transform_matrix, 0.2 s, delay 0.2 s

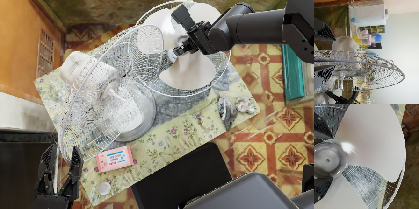R 568 -180 119, 36 9 -93, 38 -92 6, 74. L 302 278 422, 89 -44 -12, -44 -90 -1, 49. Camera 231 61 1047, 15 -6 -99, -35 -94 0
right matrix: 0.852 0.379 0.362 0.568 0.373 -0.924 0.088 -0.180 0.368 0.061 -0.928 0.119; gripper: 0.074
left matrix: 0.101 -0.445 0.890 0.302 -0.063 -0.896 -0.440 0.278 0.993 -0.011 -0.119 0.422; gripper: 0.049

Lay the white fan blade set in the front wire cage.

right matrix: 0.863 0.375 0.339 0.575 0.369 -0.926 0.085 -0.166 0.346 0.052 -0.937 0.054; gripper: 0.033
left matrix: 0.102 -0.445 0.890 0.302 -0.063 -0.896 -0.441 0.278 0.993 -0.011 -0.119 0.422; gripper: 0.050
